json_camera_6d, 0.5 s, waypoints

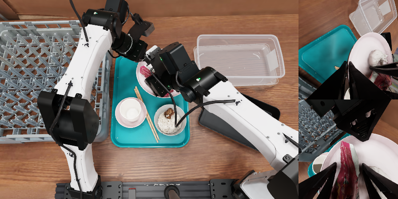R 14 -73 672, -46 -15 88, 72 -65 26, 52. L -14 -147 704, 56 19 81, 70 42 -58, 5. Camera 788, -2 -33 -94
{"right": {"position": [0.014, -0.073, 0.672], "rotation": [-0.531, -0.745, -0.404, 0.715, -0.649, 0.259], "gripper": 0.052}, "left": {"position": [-0.014, -0.147, 0.704], "rotation": [0.445, -0.890, -0.102, 0.699, 0.416, -0.581], "gripper": 0.005}}

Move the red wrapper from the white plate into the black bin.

{"right": {"position": [0.017, -0.059, 0.698], "rotation": [-0.530, -0.762, -0.372, 0.725, -0.635, 0.267], "gripper": 0.051}, "left": {"position": [-0.014, -0.147, 0.704], "rotation": [0.444, -0.890, -0.103, 0.699, 0.416, -0.582], "gripper": 0.000}}
